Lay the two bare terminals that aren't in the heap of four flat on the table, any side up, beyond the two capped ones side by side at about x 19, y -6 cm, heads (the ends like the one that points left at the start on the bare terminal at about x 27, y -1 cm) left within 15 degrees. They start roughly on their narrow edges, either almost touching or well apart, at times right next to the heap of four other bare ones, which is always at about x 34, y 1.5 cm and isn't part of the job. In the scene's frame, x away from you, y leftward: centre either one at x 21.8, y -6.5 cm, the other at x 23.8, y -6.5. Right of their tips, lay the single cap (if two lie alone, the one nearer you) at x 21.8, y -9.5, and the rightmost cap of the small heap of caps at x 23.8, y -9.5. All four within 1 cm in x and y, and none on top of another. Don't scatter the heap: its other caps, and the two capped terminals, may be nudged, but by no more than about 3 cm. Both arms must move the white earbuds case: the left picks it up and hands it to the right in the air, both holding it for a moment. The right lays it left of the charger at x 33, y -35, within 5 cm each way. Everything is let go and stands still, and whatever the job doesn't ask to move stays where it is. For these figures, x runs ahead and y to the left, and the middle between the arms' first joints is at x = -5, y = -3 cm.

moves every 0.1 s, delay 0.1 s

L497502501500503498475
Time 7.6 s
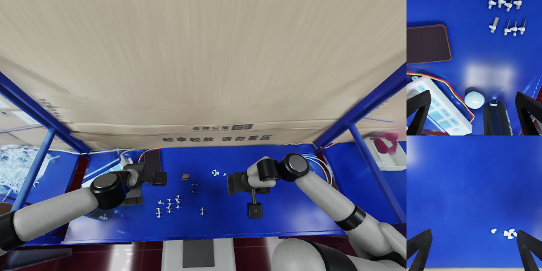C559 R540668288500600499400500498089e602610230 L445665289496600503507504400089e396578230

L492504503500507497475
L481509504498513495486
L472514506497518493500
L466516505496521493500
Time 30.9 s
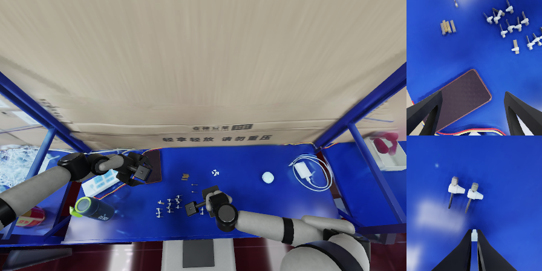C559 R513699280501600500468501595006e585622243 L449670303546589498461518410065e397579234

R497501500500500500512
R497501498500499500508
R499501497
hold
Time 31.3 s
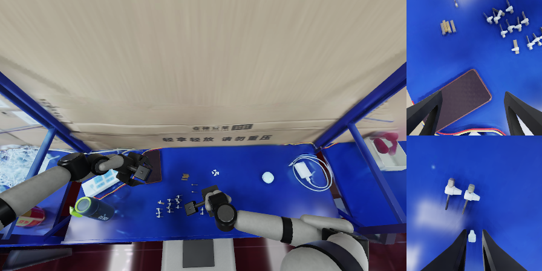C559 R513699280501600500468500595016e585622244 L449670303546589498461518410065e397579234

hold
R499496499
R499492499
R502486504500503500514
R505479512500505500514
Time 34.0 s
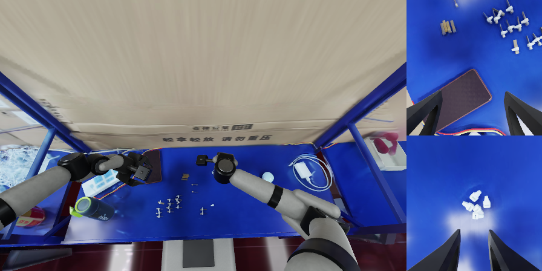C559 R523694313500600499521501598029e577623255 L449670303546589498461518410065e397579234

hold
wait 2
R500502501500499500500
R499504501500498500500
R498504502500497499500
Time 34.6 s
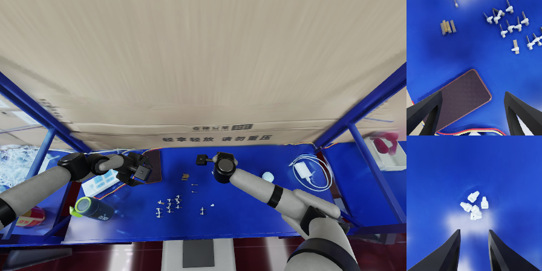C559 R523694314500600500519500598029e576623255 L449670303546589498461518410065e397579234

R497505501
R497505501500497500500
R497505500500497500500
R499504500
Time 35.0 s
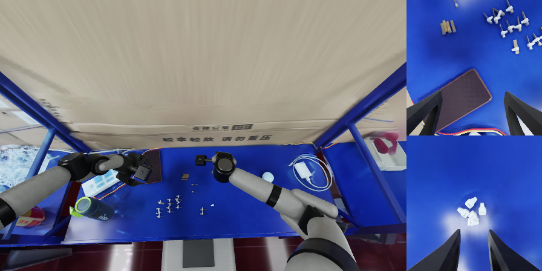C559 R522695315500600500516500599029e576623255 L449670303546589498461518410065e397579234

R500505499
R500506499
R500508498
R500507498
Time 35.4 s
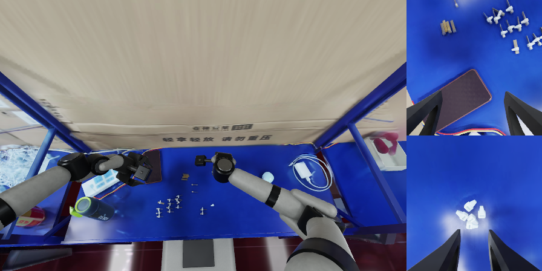C559 R522697315501600499515501599029e575624255 L449670303546589498461518410065e397579234

R500505499
R500504500
R500504500
R500503499
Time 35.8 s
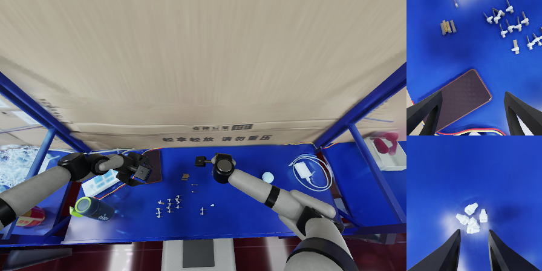C559 R522699314501600499515501599029e575625255 L449670303546589498461518410065e397579234

R500502499
hold
hold
hold
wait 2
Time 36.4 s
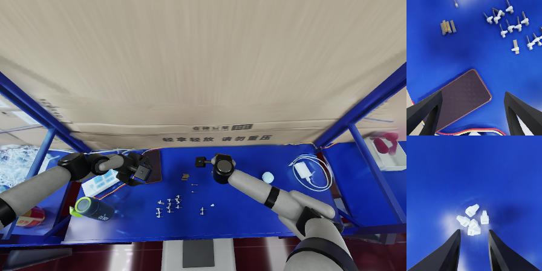C559 R522699314501600499515501599029e575625255 L449670303546589498461518410065e397579234

hold
R500500500500500500495
R500500500500500500495
R500500500500500500493
R500500500500500500493
R500500500500500500493
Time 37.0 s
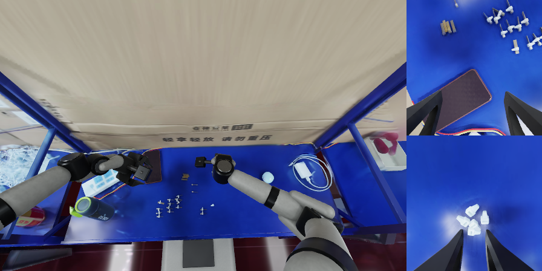C559 R522699314501600499515501599019e575625255 L449670303546589498461518410065e397579234

R500500500500500500493
R500500500500500500493
R500500500500500500494
R500500500500500500495
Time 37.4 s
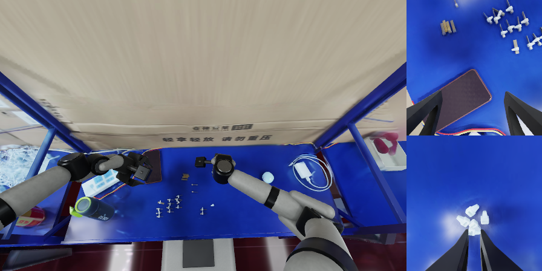C559 R522699314501600499515501599011e575625255 L449670303546589498461518410065e397579234

R500500500500500500495
R500500500500500500495
R500496500500500500506
R500491500
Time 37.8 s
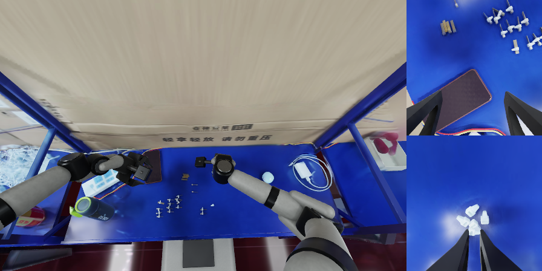C559 R522699314501600499515501599011e575625255 L449670303546589498461518410065e397579234

R501482500
R501474499
R503481500
R503493499
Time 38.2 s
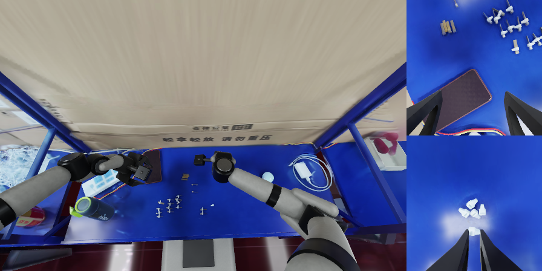C559 R521691316500600502515498599011e576622256 L449670303546589498461518410065e397579234

R503501496
R503501495
R503501495
R502501496
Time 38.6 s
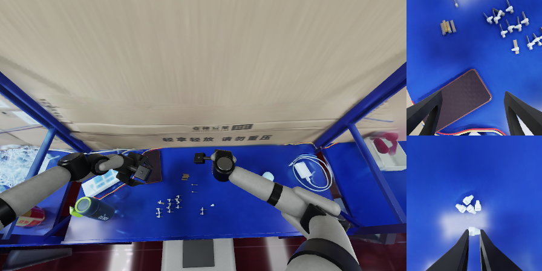C559 R522691315500600501515499599011e576621256 L449670303546589498461518410065e397579234

R500501498
hold
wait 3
R498500492500498500500
R495500484500496500500
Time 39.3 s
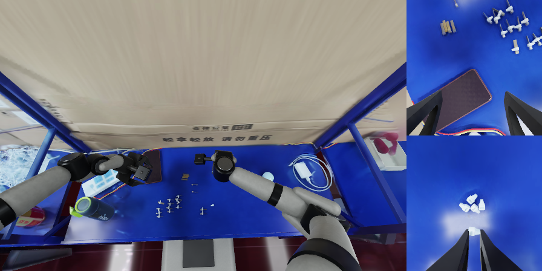C559 R522692314501600499515501599011e577621255 L449670303546589498461518410065e397579234

R489499467501491500500
R485498457502488500500
R485501454502488500500
R488503460502490500500
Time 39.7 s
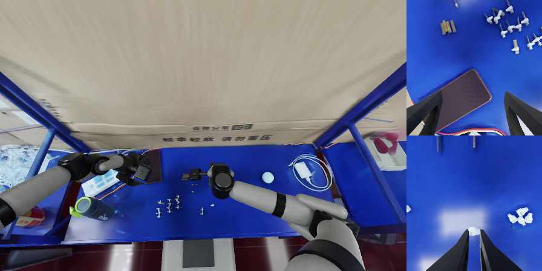C559 R516692296500600498499502600011e580620252 L449670303546589498461518410065e397579234

R492509473503494500500
R495514485503497500500
R498513495
R498510498
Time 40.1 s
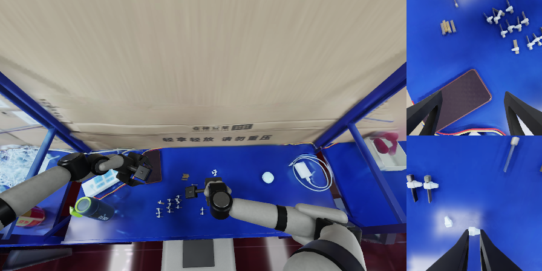C559 R514696286500600498493502600011e581621249 L449670303546589498461518410065e397579234

R497506501
R497505500
R496503501
R497501502
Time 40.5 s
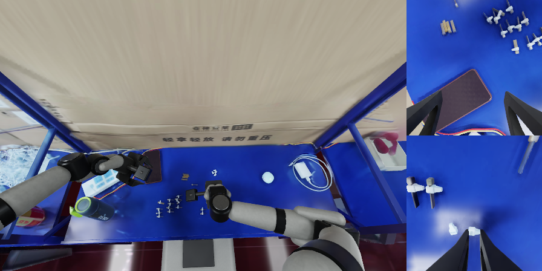C559 R514699285501600498494502600011e581623248 L449670303546589498461518410065e397579234

R497500504
R497499504
R497499504
R497499504
R498500502
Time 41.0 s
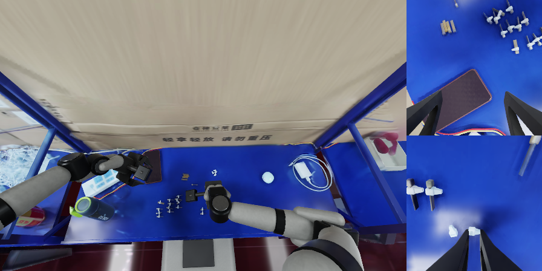C559 R513699285501600499493501600011e581623248 L449670303546589498461518410065e397579234

hold
hold
hold
hold
R500500501500500500514
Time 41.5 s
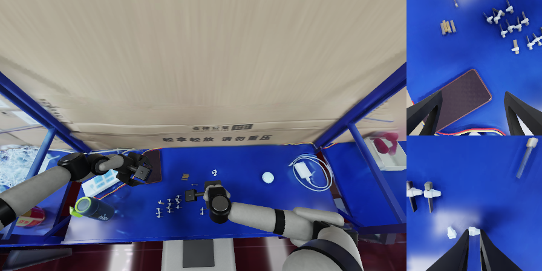C559 R513699285500600500493500600011e581623248 L449670303546589498461518410065e397579234

R500500500500500500509
R500500500500500500505
hold
hold
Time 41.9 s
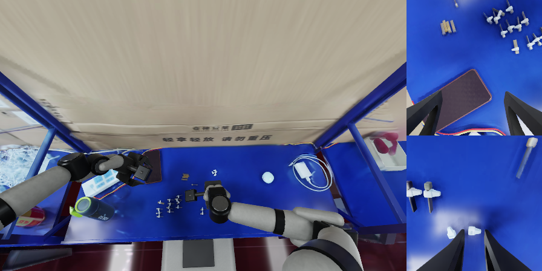C559 R513699285500600500493500600020e581623248 L449670303546589498461518410065e397579234

hold
R500495500
R500490500
R493484504499501501500
R486478509499502503500
R471482515500504506500
R460488518499505508500
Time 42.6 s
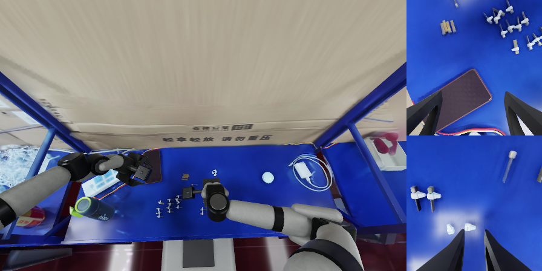C559 R508693289497600501496499600020e578623251 L449670303546589498461518410065e397579234

R465498512498504506500
R476504506498503504500
R488508499498502502500
R496507498
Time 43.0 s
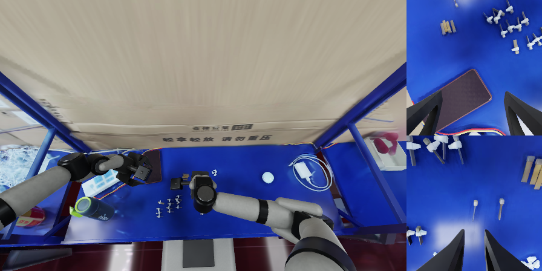C559 R497693293491600501500499600020e571628254 L449670303546589498461518410065e397579234

R499503499
hold
hold
hold
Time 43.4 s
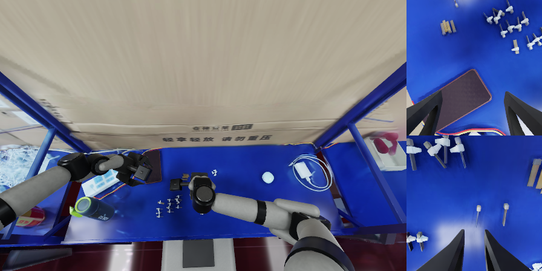C559 R497694292491600501501499600020e570629254 L449670303546589498461518410065e397579234

hold
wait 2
R496506501499497501500
R492511502499494501500
R493512500500495500500
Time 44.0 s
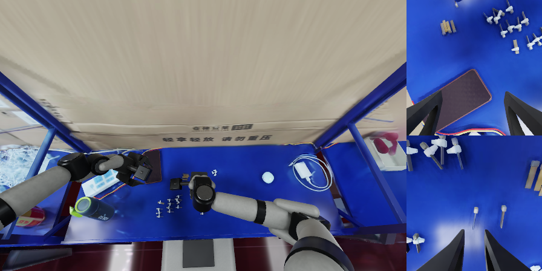C559 R496696294490600500498500600020e570630254 L449670303546589498461518410065e397579234

R496510499
R498507499
R499506498
R499502500
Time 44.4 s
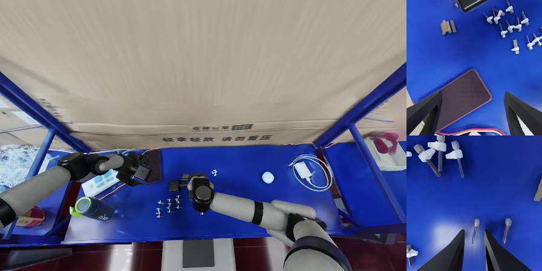C559 R495699293490600499496500600020e569631253 L449670303546589498461518410065e397579234

hold
R499501500500499500495
R499501500500499500495
R499501500500499500493
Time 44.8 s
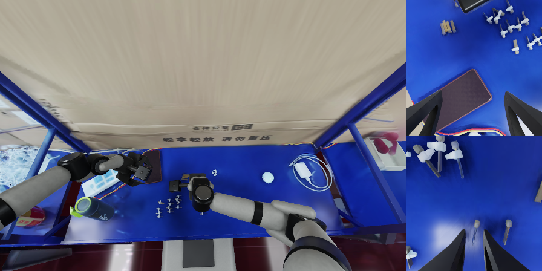C559 R495699293490600499496500600017e569631253 L449670303546589498461518410065e397579234

R499501500500500500493
R500501500500500500494
R500500500500500500495
R500501500500500500495
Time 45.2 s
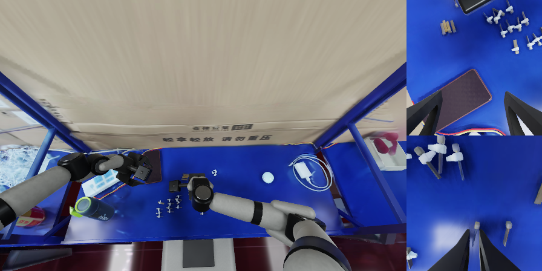C559 R495699293490600499496500600006e569631253 L449670303546589498461518410065e397579234

R501501500500500500495
R501500501
hold
hold
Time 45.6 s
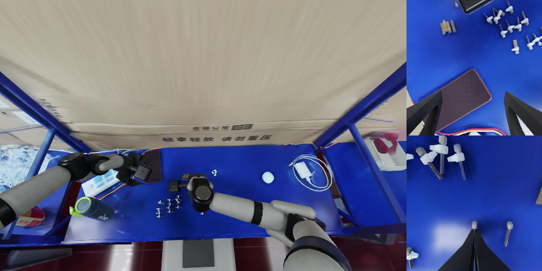C559 R495699293490599499496500600000e569631253 L449670303546589498461518410065e397579234

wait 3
R501495500
R501490500
R501481500
R502474500
R501482499
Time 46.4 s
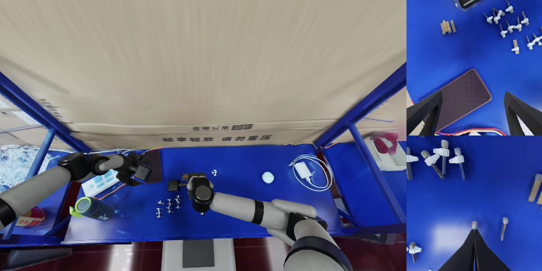C559 R494694293489599500496499600000e569630254 L449670303546589498461518410065e397579234

R502494499
R502500496
R502501495
R502501495
R502500495
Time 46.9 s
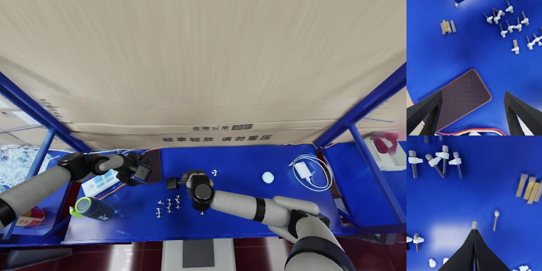C559 R494692294489599501495499600000e570628255 L449670303546589498461518410065e397579234

R502500497
hold
hold
hold
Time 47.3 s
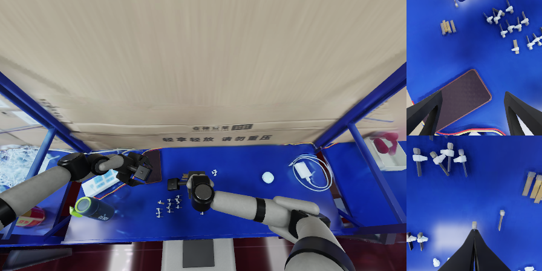C559 R495692293490599499496500600000e570627256 L449670303546589498461518410065e397579234

hold
R501500499496500500500
R502500497493499499500
R504499496485499499500
R505497495479498499500
R505496495475498499500
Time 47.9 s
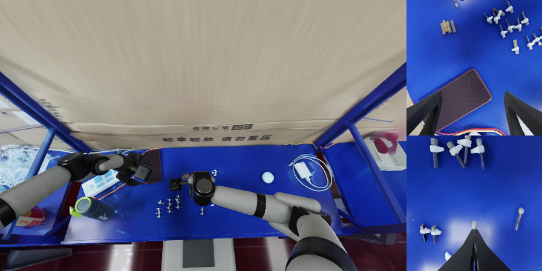C559 R498693289493597477496523597000e569624258 L449670303546589498461518410065e397579234

R504497492472497500500
R505497491470498500500e485480520
R505497490470498500500e479470525
R505499494477498500500
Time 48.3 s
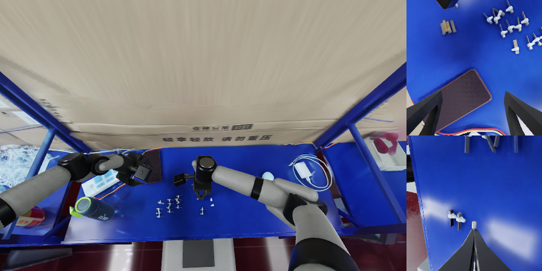C559 R502693283495577437495563577000e564618265 L449670303546589498461518410065e397579234

R503502496482498500500
R501508493488498500500e480487511
R500511495495498501500
R497509500
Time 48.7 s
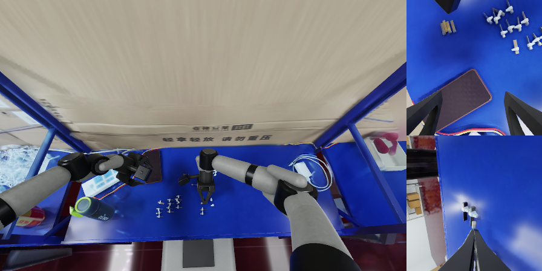C559 R505695281497563423496577563000e558612270 L449670303546589498461518410065e397579234

R497509499
R499509499e493494504
R499509497e492491505
R499505500
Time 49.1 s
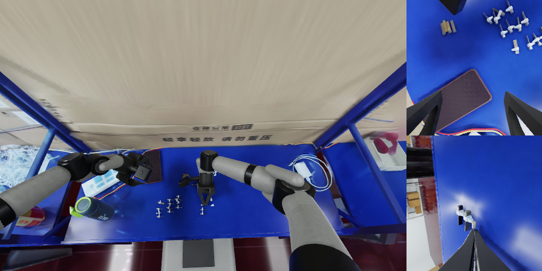C559 R506699278497562422495578562000e556611270 L449670303546589498461518410065e397579234

R496501505
R496501502
R496502502e495496503
R496502502e495496503
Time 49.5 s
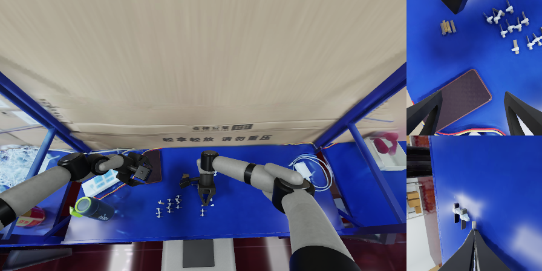C559 R505699279496563422495577563000e555609271 L449670303546589498461518410065e397579234

R498500502
R498500501
R500501501
hold
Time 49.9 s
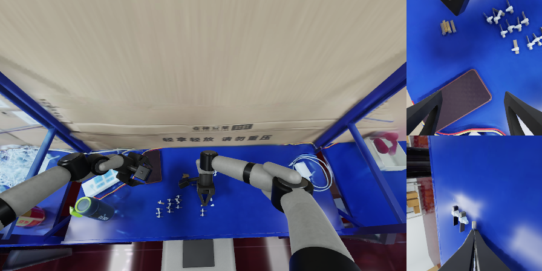C559 R505699279497564423494577564000e555609271 L449670303546589498461518410065e397579234

hold
R500500501500500500507
R500499501500500499507
R500500502500500499506
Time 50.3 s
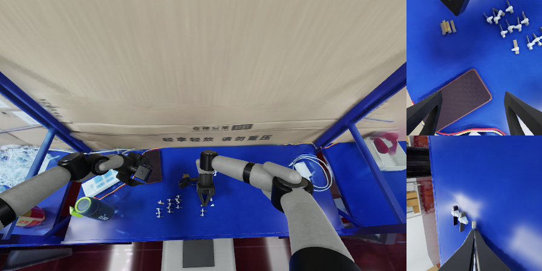C559 R505699279497564423494577564001e554608271 L449670303546589498461518410065e397579234

R500500504500501500505
R500499505500501500505e491490505
R501499506500500500505e489488505
R501495508501499499508
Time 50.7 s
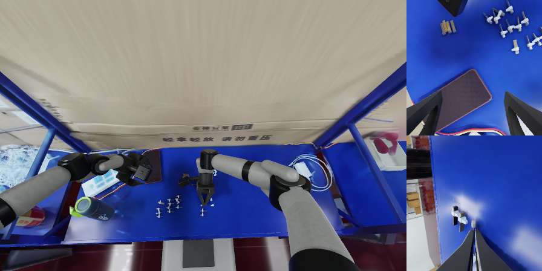C559 R504698280496563422494577563002e553607272 L449670303546589498461518410065e397579234

R501492506501500499508
R500489501500500500505
R500488498
R501486501502502499509e502482502
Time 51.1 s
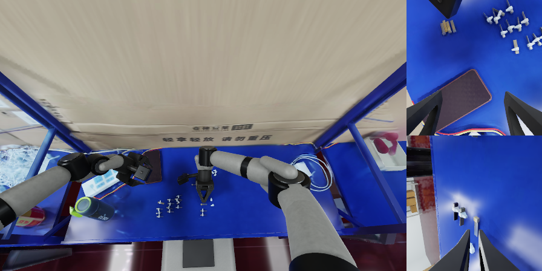C559 R503695282497565424492576565009e552602273 L449670303546589498461518410065e397579234

R503485504505503499509e504477501
R500487512513503499506
R498491515518503499500
R497496515520504500500
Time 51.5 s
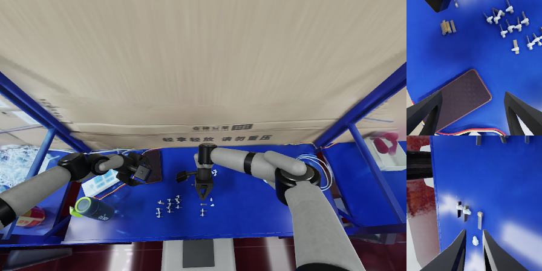C559 R502691286495577437494563577017e554596273 L449670303546589498461518410065e397579234

R497498516521505500500
R497498517521505500500
R497498516521505500500
R497499516521505500500
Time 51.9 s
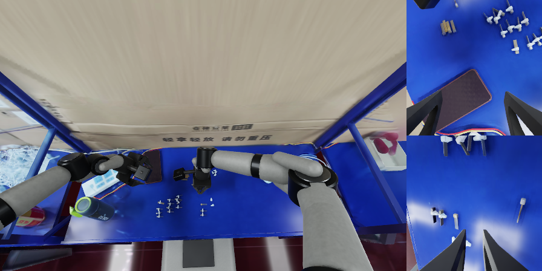C559 R499690294491594466498534594017e560594272 L449670303546589498461518410065e397579234

R497500515521505499500
R497504510518505499500
R496505507515504500500e509522494
R498508503509503500500e506521495
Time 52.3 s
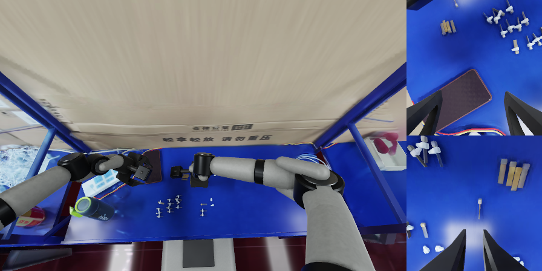C559 R496690301490599496503505600017e563597270 L449670303546589498461518410065e397579234

R500512501505502499500
R502511499
R502508499
R500504498
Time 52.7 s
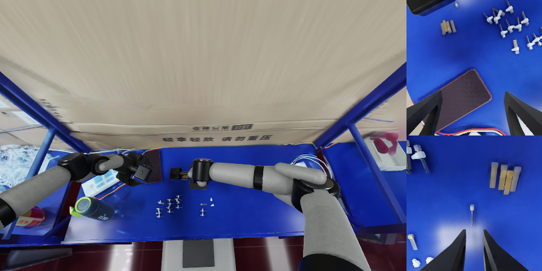C559 R496693302490600501504500600017e564602269 L449670303546589498461518410065e397579234

R500503498
R501502498
R501502498
R501502498
R501502497
R501502498
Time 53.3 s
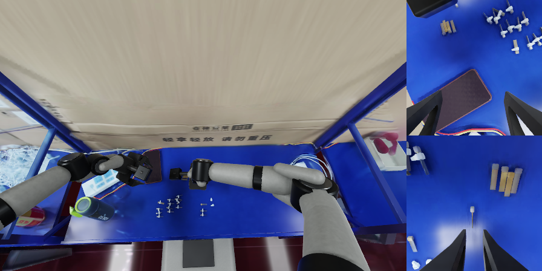C559 R496693301490600501504500600017e563602269 L449670303546589498461518410065e397579234

hold
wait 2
R497506499500499500500
R494511499500498500500
R495513498
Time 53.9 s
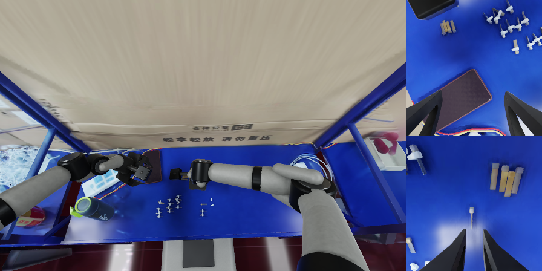C559 R496695302491600501504499600017e563604269 L449670303546589498461518410065e397579234

R496511496
R498508497
R498506498
R498504498
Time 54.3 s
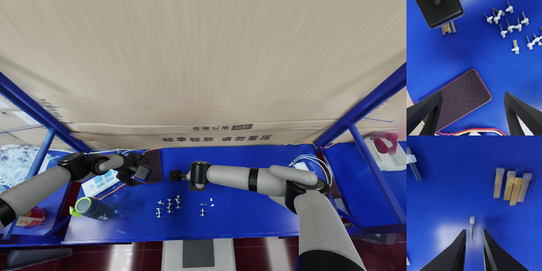C559 R495698302491600501503500600017e561605269 L449670303546589498461518410065e397579234

R499502498
R499501498500499501495
R499501499500499501495
R499501499500499501493
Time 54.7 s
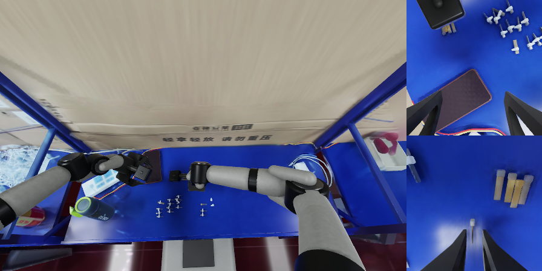C559 R495698302490600501503500600013e561606269 L449670303546589498461518410065e397579234

R499501498500499500495
R500501499500500500495
R501500500500500500495
R501500500500500500495
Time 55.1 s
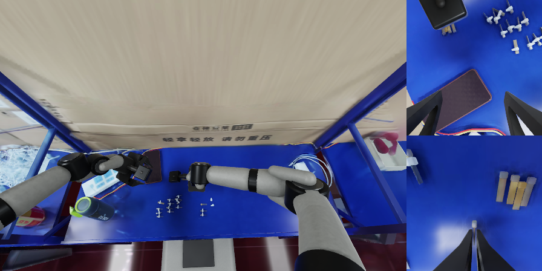C559 R494699301490600500502500600000e561606269 L449670303546589498461518410065e397579234

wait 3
R500500500500500500506
hold
R499495500
R500491500
R500482500
R503475502
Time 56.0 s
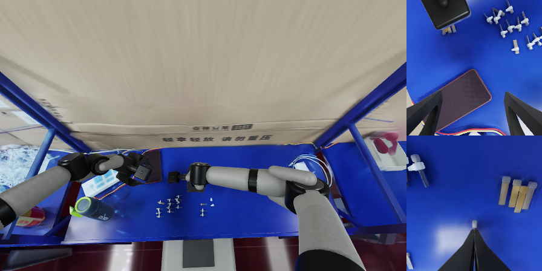C559 R494697300490599500501500600000e562605269 L449670303546589498461518410065e397579234

R503482503
R503492502
R504499498
R503500498
